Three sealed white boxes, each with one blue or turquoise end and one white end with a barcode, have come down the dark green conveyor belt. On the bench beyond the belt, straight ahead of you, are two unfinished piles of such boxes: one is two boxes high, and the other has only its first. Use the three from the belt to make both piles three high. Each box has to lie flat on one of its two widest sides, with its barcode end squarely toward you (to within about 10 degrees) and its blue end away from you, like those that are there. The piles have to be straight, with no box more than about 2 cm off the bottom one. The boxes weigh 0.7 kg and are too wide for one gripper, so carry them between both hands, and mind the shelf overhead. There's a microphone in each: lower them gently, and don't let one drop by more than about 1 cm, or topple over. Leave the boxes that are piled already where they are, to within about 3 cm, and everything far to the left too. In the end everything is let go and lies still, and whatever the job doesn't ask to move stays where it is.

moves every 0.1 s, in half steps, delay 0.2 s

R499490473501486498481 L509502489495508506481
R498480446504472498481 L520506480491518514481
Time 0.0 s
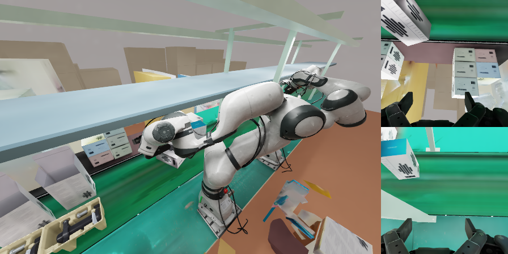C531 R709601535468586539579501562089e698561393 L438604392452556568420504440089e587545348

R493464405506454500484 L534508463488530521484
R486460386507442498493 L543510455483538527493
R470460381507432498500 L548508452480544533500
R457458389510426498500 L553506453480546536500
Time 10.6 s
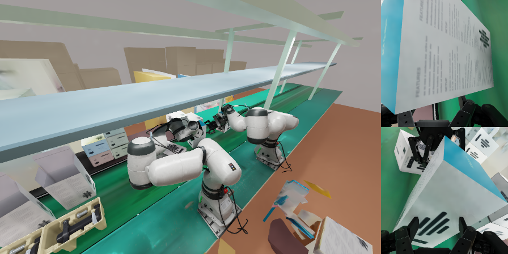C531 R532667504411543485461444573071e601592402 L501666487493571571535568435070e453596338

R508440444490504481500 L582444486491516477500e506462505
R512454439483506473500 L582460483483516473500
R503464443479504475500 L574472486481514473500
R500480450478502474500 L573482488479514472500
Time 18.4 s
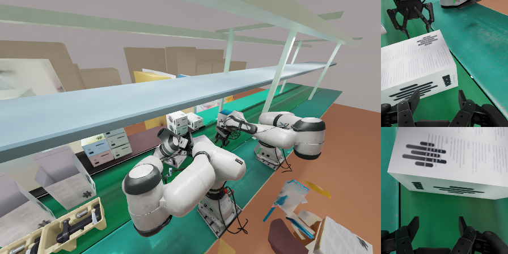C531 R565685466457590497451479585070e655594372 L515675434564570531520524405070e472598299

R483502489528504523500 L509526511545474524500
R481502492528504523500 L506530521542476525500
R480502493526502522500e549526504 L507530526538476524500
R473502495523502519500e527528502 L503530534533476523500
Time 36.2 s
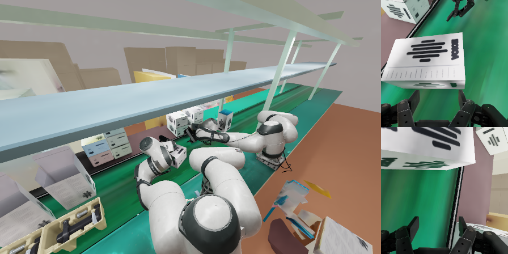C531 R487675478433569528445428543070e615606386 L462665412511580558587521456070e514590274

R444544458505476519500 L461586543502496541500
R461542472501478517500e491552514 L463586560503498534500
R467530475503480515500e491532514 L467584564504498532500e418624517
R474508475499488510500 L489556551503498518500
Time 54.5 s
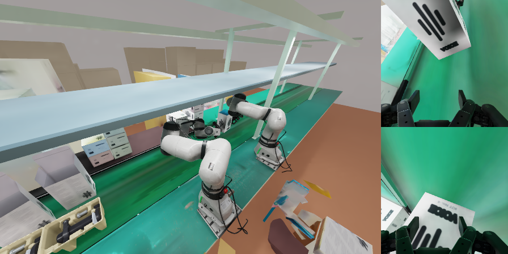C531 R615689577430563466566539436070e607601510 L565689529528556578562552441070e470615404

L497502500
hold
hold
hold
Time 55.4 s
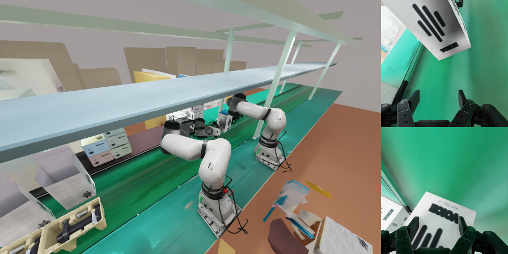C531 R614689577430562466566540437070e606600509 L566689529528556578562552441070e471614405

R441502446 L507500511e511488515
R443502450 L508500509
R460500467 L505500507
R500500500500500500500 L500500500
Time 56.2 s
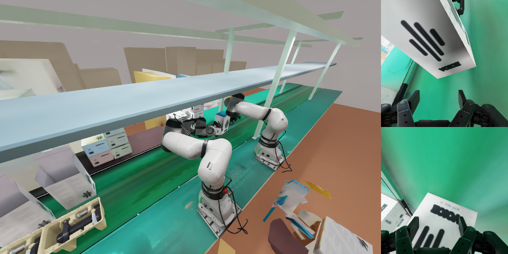C531 R605688568430563466567540438070e599597500 L568688531528556578562552441070e473612407

hold
hold
hold
hold
hold
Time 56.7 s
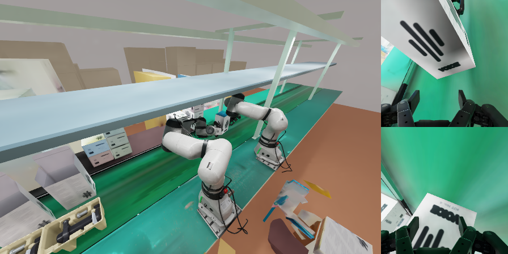C531 R605689568430563465567540438070e599598501 L568689531528556578562552441070e473612407

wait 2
R492498494499500502500
R486498488 L502500501
R479498482
R474498481 L500500503
R469498474 L502502504
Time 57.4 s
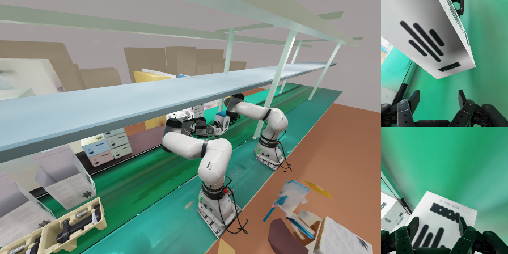C531 R604688567430562464567540438070e598598500 L568688531528556578562552441070e473612407

R469500474 L502502504
R472502477 L505502504
R475502479
R482502485
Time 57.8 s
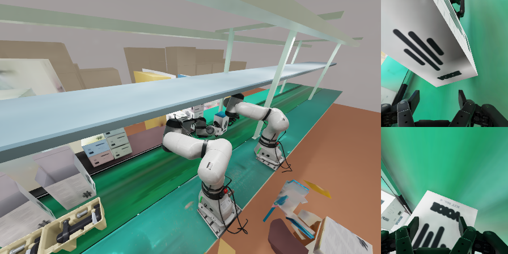C531 R599688563430562465567540438070e595596496 L568689532528556578562552441070e473613408

R483502486497502503500
R483502486 L502500501
R480502486
R483502489
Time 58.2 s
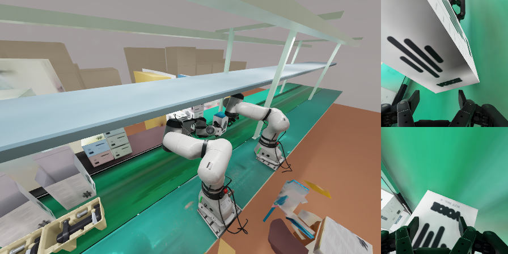C531 R597688561430562465567540437070e594595493 L568689532528556578562552441070e474613408

R483502489 L502500501
R485504487 L502502501
R486502488
R489502491
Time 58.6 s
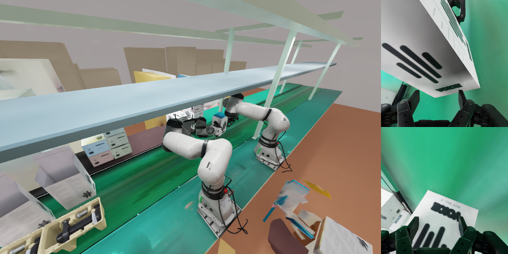C531 R595688559430562464567540437070e593595491 L568689532528556578562552441070e474613408

R494502495
R495502496
R495502496
R495502496
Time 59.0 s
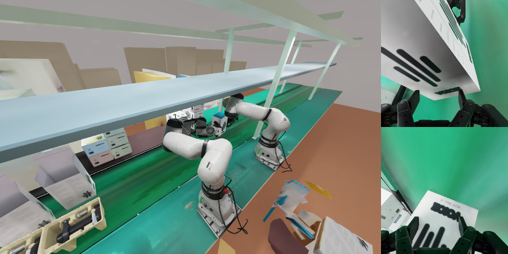C531 R594688558430562465567540437070e593595490 L569689532528556578562552441070e474613408

R495502496
R495502496
R495502496
R482504487 L512496510
R465508473497498503500 L526492522
R463508469 L528494523
R461504465e488492474 L528492526e523502522
R461486465493498496500 L534472528495500496500
R470466467486498491500 L546448536492500491500e533474533
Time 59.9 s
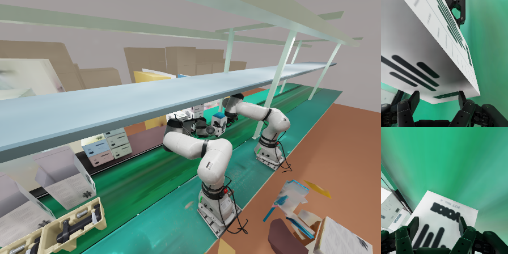C531 R593688557429561465566540437071e592594489 L569689532528556578562552440070e475612409

R479452472477498484500 L558436543484502482500
R471446457467496483500 L543430523482504475500
R460460454464494480500 L524442509479504472500
R465470458467494480500 L522452505479502475500
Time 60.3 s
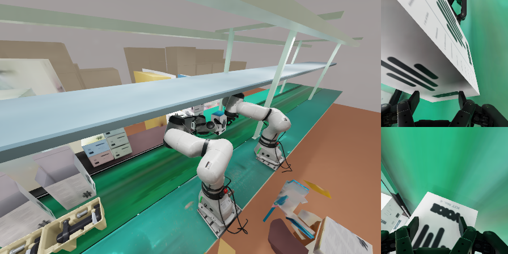C531 R594683559436568463569528433071e591592487 L570685534531563571566540436070e476607411

R479478456469496481500 L528460500480502478500e502496501
R481480458470498483500 L527462499480504478500e495510496
R477480452471498481500 L521466491478504476500
R476480451471496478500 L517470489476502475500
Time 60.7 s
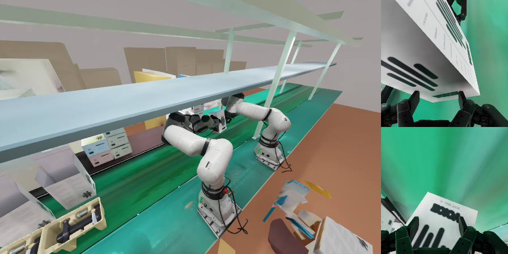C531 R594679556449571451571504430071e591591487 L570680531541569560570518431070e475601410

R478482442471496476500 L521472481475502474500
R479482435468498476500 L522474477473504473500
R476482425468498476500 L520476467472504471500
R473482420469498474500 L519478461472504471500
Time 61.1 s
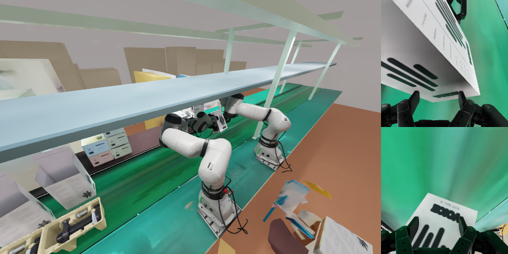C531 R594678550462570440570479432071e591593486 L570678525552572546571493430070e471604405

R474482410469498474500 L520478454472502474500
R473480404468498476500 L521476450473502473500e485502480
R470482402471498478500 L519476446475502474500e485490477
R469484403471498481500 L515478448478502474500
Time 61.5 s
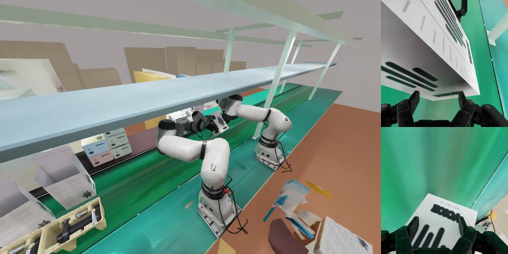C531 R594677538478565428562452438071e589595482 L569677513565571528566466433070e465609398

R472484419477500486500e490488465 L517480464484502482500
R472484419479500488500e491486464 L516480462487502481500e490494484
R470482415479500488500 L518480457487502481500e490480484
R467482402476500485500 L515480445483502480500
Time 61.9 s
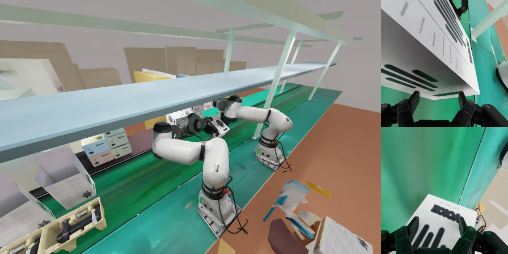C531 R593677525489557419554435446071e586597476 L568677500574565514559446440070e461609390

R468486429484500494500 L516484472492500485500
R470488433485502496500 L516486477493498486500
R466484425482502493500 L519486469492500485500e495486488
R460484401478500489500 L513486443486500483500e489478475
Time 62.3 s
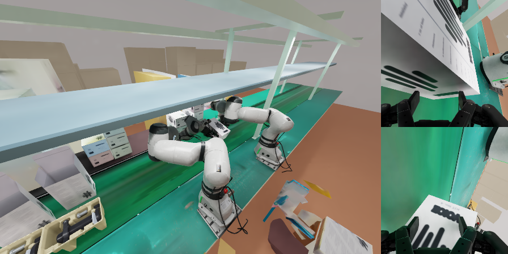C531 R592677513495551414547425453071e584597469 L566676488580560506553435445070e457607383

R460488420485498493500 L510484466493500486500
R464484425485500496500 L513482472495500491500
R463484422484504494500 L514484468493500486500
R457486404481502492500 L510486448490500484500
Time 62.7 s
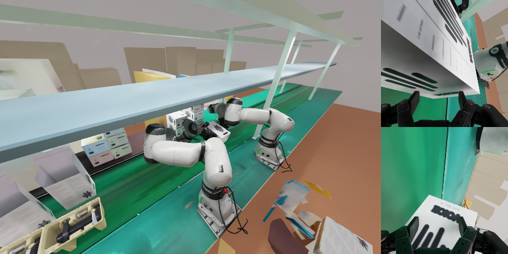C531 R590677500501544410540418460071e583598461 L564676476584554499547426451070e454604375

R458486423488500495500 L510486466495498488500e494486476
R457486427488502498500 L509486471498498490500e496476483
R455486426487504500500 L510486469496500492500
R450488411485504496500 L504490451493500489500
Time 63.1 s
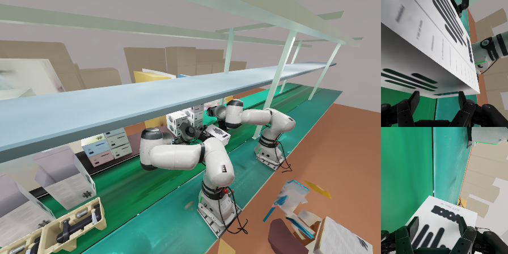C531 R587677488505539408535413465071e583598453 L561676464587549494542420456070e452604366

R454488425490502497500 L506488468498498490500
R453488429493502502500 L502488473501496493500
R450490429493504505500 L500490472
R440494413493504505500 L493494452e499478455
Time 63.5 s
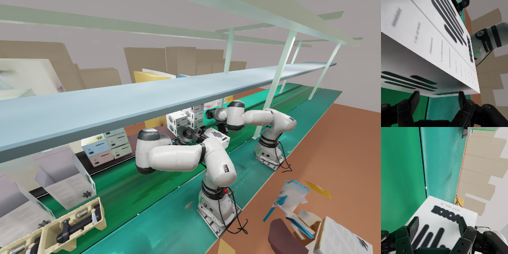C531 R584678477507535407531410468071e583597444 L557677453588546491539417459070e452600357

R448492425495502503500 L500492466e500482466
R447490432495502503500 L498490475503498497500
R440492437495504503500 L492492478
R426494423495504503500 L481496463
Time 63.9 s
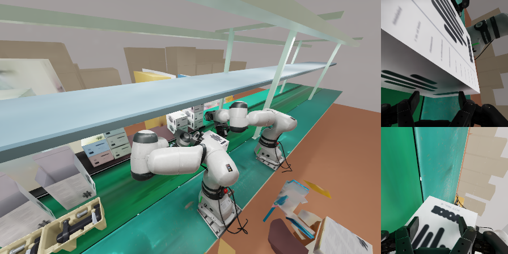C531 R579679467507535407532410469071e584595436 L552679442588546491539417459070e452596348

R439490433495502503500 L493492474502498494500
R438490440495502503500 L491490482502498494500
R427492447493504505500 L482492490
R409494437493504505500 L467494477
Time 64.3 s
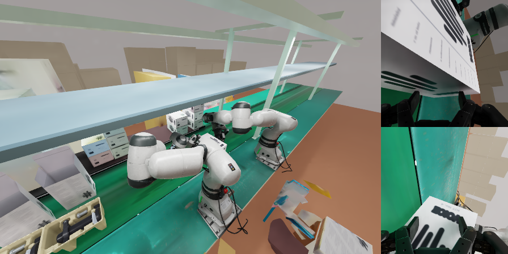C531 R572681457508536407531410468071e586593430 L545680433588546489539417459070e453593338

R427488444495502503500 L483490483504496495500
R428486455495504503500 L484490494504496495500
R419488466496504505500 L475492505
R397490461495504503500 L455494501
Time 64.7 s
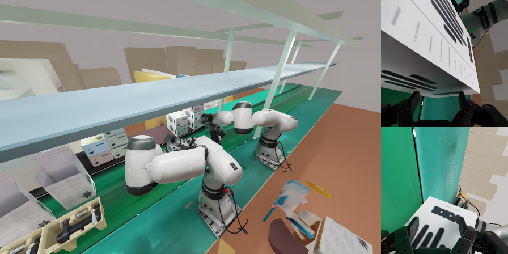C531 R562682450508536407532411468071e587592427 L535681426588546490539417459070e456591330

R417486462495502503500 L475488505502498494500
R422486474493504505500 L480488517502498494500e498516496
R415486483495504503500 L473488529
R394488484495504503500 L454490530
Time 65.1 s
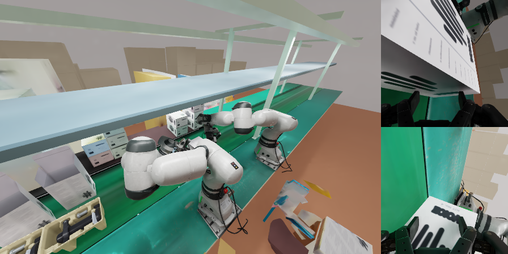C531 R550683447507536407532411468071e587593428 L524682423588547489539418459070e457590327

R416486482495502503500 L477488525502498494500
R432486485495504503500 L490488531502496494500
R435486490495504503500 L495488535502498494500
R428486489495504503500 L486488535502498494500
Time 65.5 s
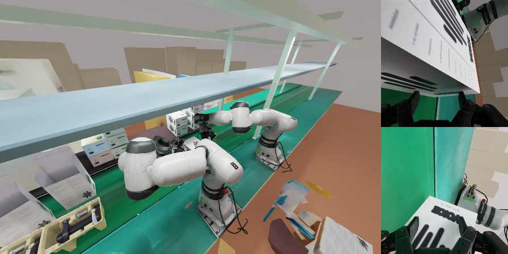C531 R539684448507536407532411468071e586594432 L513683423587547489539418459070e456591327

R435486487495502503500 L495488535500498494500
R445486485495502503500 L506488534502498494500
R449486483496504505500 L508488530502496494500
R459486481496504505500 L517486530502496494500
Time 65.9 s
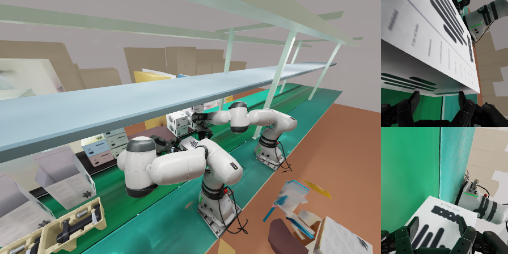C531 R532684450507536407531411468071e584595436 L506683425587547488539418459070e456591329

R467488477495504503500 L525490526501496493500
R471494476495502503500 L528494526501498493500
R472498477495502503500 L528498526501496493500
R471498478495502503500 L528498526501496493500
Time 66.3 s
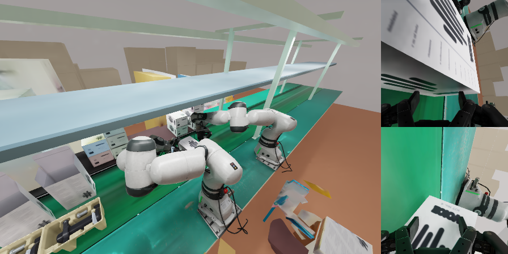C531 R530685450507536407531411468071e584596438 L504684425587547488539417459070e455592330

R471498478494504500500 L528498526499496492500
R470498477493504499500 L528500526498496490500
R470494480493504499500 L527496527499496492500
R468490479493502502500 L528490529501496493500
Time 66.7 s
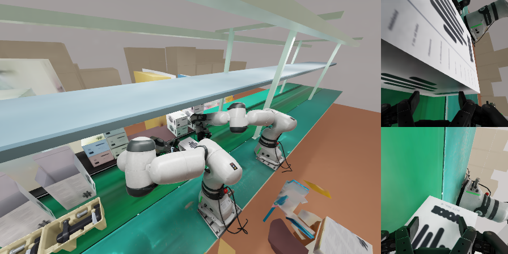C531 R530687450507535406530410469071e584598439 L504686425588546488538416460070e455593331

R468490479 L527488527501496496500
R470490477 L527488527501496496500
R470490477497504503500 L527488527501496496500
R470490477497504503500 L527490527501496496500
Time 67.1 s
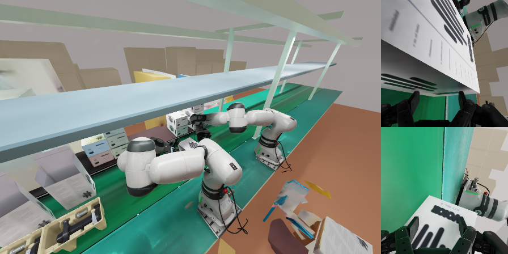C531 R530687450508533406529409470071e583599440 L504686425589544487537416461070e454594332

R470490477496504505500 L527490527501496496500
R470490477496504505500 L527490527501496496500
R470490477496504505500 L527490527501496496500
R470490477496504505500 L527490527501496496500
R470490477496504505500 L527490527501496496500
R470490477496504505500 L527490527501496496500
R488496498499502502500 L506492508501498498500
R507500519 L486494491499500502500
R514496524506498502500 L474492491507502498500
R521490525512496502500 L466492490514506496500
R520476517526490503500 L455492501532508487500
R521472515536486507500 L446492512545512483500
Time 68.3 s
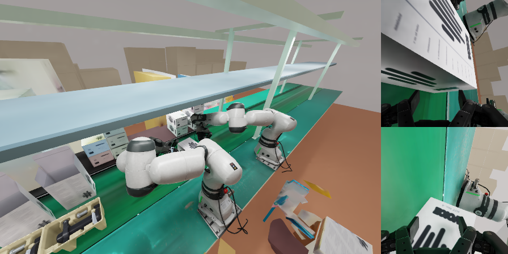C531 R532687453508535407530410469070e584598439 L500686424589545488536417457070e455595331

R523468519541482511500 L433492517549508481500
R522470521537480512500 L438494518549504481500
R516476524536480517500 L445498525549498481500
R512478523537480521500 L450500529549496481500e500542503
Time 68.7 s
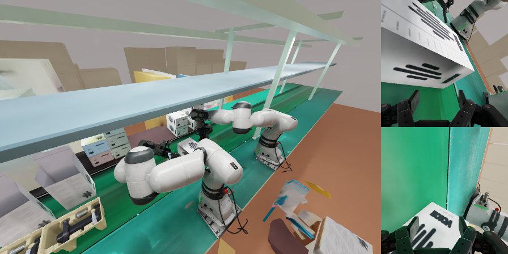C531 R535681457515557419539422452070e587593428 L489685427593538497525433431070e455604328

R507478519541482526500 L455502532550490487500e501528498
R507482516541482529500 L459500533549486491500
R504488514541486532500 L470502532547480497500
R501494514540488536500 L481508526544476500500e518524457
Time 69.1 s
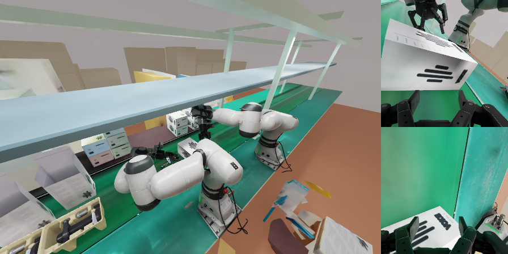C531 R537676461514579440558445440070e595590412 L478685434595526514524460411070e456613326

R495498509539492541500 L492508519541474511500e521496447
R495500506539494541500 L499502517536476517500
R492504504539498541500 L508500515533476523500
R490506502539500541500e605518424 L515506510533476523500e537490431
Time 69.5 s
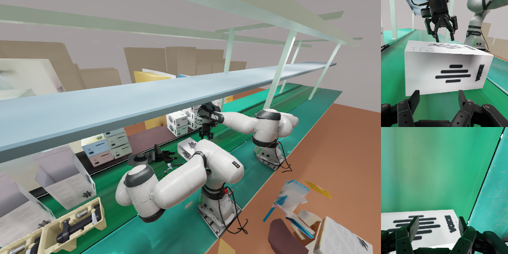C531 R536675464495594466574481435070e610592393 L473687439590522538540491409070e460617317

R492510501538500542500e612512435 L523504501531474528500e541474430
R491512498536502541500 L527500496528476532500
R488514498535504542500 L534494494526478535500
R490520499538506542500e606540466 L537500490526478535500e561486431
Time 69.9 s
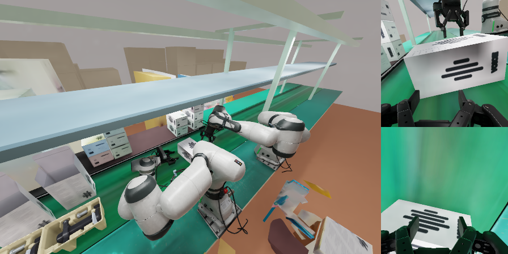C531 R533676464467594492574521436070e632597378 L475688441577527558555521419070e467615304

R491524495539508543500e599528478 L543500483526478537500e565478432
R492522488538510542500 L548496477523480541500
R489522491535510540500 L550492471522482542500
R490528497534510537500e546580502 L553492468522482539500
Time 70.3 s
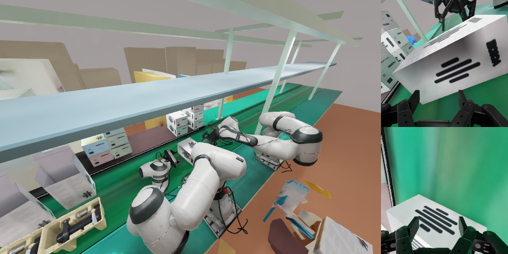C531 R531679463441579518560558445070e653606371 L481688439558532575556550434070e480612290

R491528492533510535500e529574509 L556492461520484538500
R490526487531510534500 L557490459518486538500
R482516487520506522500 L549492479511490525500
R480514486509504511500 L538496501504496511500e534518487
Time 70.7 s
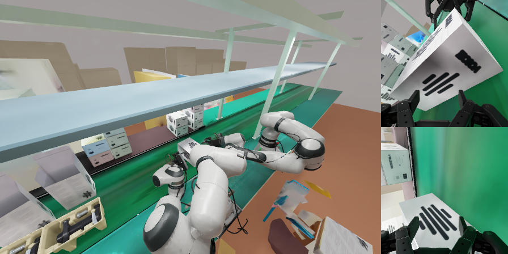C531 R530684460424551541536585461070e664622372 L492686432537534587542577452070e496611279

R483498486 L524502515e504530501
R486494491 L511504515
R493500499 L508502506
R496502499 L507500504
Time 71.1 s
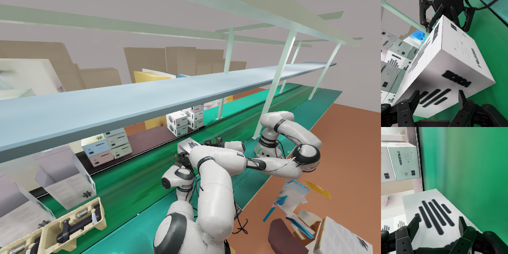C531 R527685457423546544531588464070e665628373 L498685432533534588539580454070e503612276

L506500502e507508498
L506500500e510508498
hold
hold
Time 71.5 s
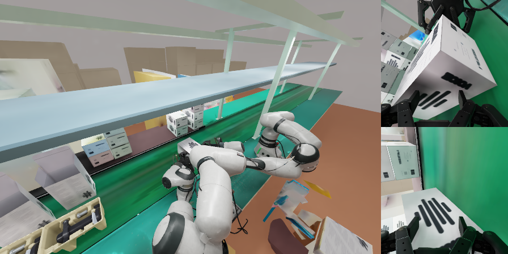C531 R526686457423546544531588464070e663627373 L498686433533534588539580454070e502613276

L503498503
hold
hold
hold
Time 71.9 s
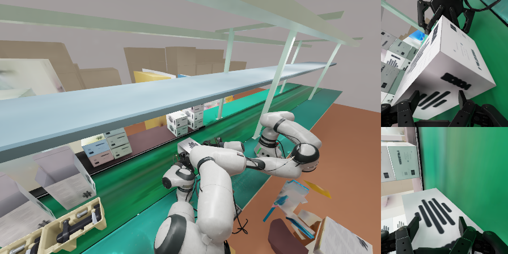C531 R526685457423546544531588464070e663627373 L498686433533534588539580454070e503614276

R493500486500496500500 L515496507504502495500
R483500470500492500500 L533496517505504494500
R477500465499492502500 L537496521505504494500
R471500457497492503500 L539494519504506495500
R473482464502494504500 L555474528508508499500e492522506
R473462467505494507500 L558454533513508500500e500522503
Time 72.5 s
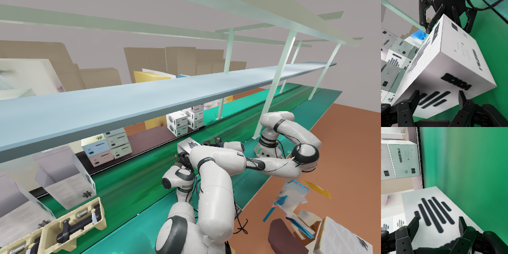C531 R525685456422545544531588465070e663628373 L497686433533533588540580455070e504615276

R462424461501490508500 L541416529510508501500
R457400461495488506500 L532390524505510497500
R461392475493488502500 L528382532502510494500
R462398486494490500500 L526390537502510494500
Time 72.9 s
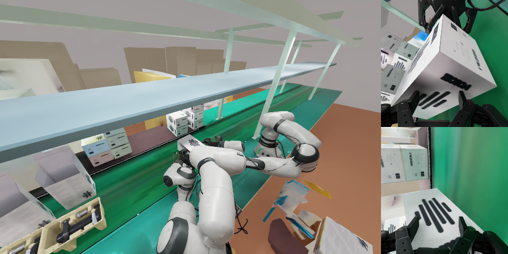C531 R525677460422541548528591469070e663626373 L498678436531531590538583458070e505615276

R458406494496490502500 L518398544504510495500
R456408500495490503500 L516400547504510495500e456496518
R455410507495490503500e459428497 L515404554502510494500
R454410511496490502500e452414499 L514406558502508494500
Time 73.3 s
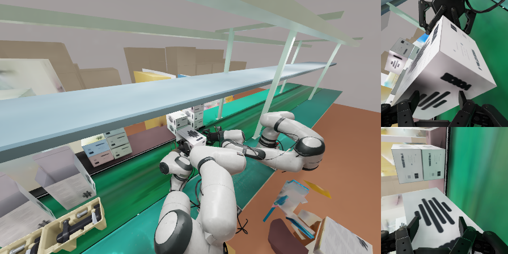C531 R522658465422541547529590468070e660616371 L495658442533530589538583458070e501609277

R450412513496490502500 L510410563501506496500
R446412515496490502500 L510412566503508497500
R449422517496490505500e456452512 L512420570503510497500e415484562
R448424519496488502500e450442516 L509424573503508497500
